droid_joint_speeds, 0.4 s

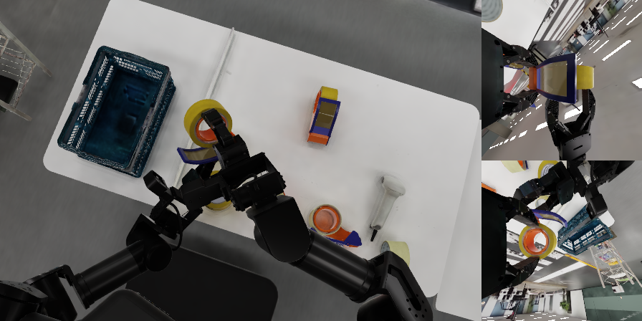R joints -51 -39 68 -129 35 36 54, 464 49 326, 51 55 -66, 52 41 75, 79. L joints 2 12 -41 -81 55 -37 -20, 457 -8 237, 85 -44 29, -51 -56 66, 60. Camera 235 -78 1293, 18 4 -98, 30 -96 1

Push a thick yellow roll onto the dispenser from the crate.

[0.04, 0.04, -0.04, 0.05, 0.04, -0.04, 0.02, 0.20, 0.00, 0.00, 0.00, 0.00, 0.00, 0.00, 0.00, 0.81]
